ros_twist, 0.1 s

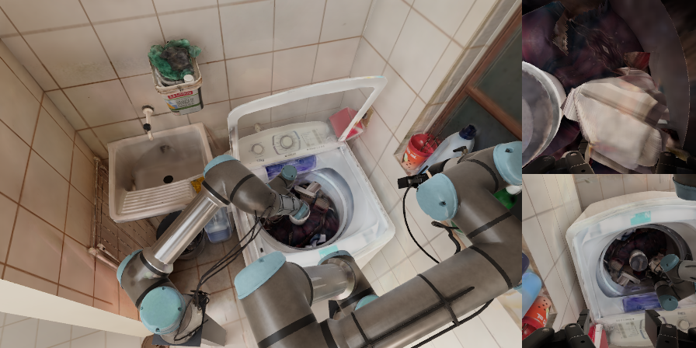R 323 -395 1084, 43 7 -90, -15 99 1, 62. L 622 -53 401, 4 11 -99, 5 99 11, 61. Camera -105 14 1737, 56 2 -83, 4 -100 0

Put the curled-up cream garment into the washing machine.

right_twist: {linear: {x: 0.000, y: 0.000, z: 0.000}, angular: {x: 0.00, y: 0.00, z: 0.00}}
right_gripper: {position: 0.062}
left_twist: {linear: {x: 0.004, y: -0.002, z: -0.002}, angular: {x: 0.00, y: 0.00, z: 0.00}}
left_gripper: {position: 0.023}
